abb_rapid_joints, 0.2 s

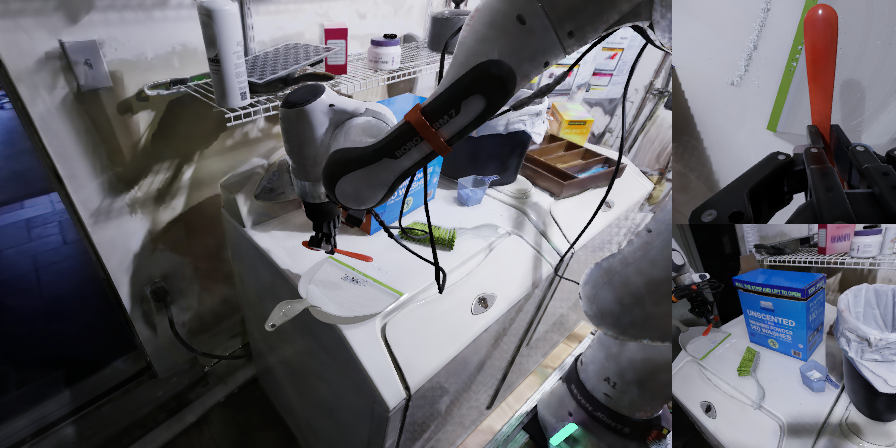R joints -30 8 57 -128 -26 128 11, 491 195 89, 9 -21 -97, -55 80 -23, 13. Camera 11 535 570, 65 -48 -58, -59 -81 1
MoveAbsJ [-29.6,7.9,56.9,-128.0,-26.5,128.2,10.9], vmax, fine, tool0;
g_MoveTo 13.1;

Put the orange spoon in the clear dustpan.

MoveAbsJ [-30.1,2.0,58.7,-136.5,-23.3,134.3,8.5], vmax, fine, tool0;
g_MoveTo 0.1;
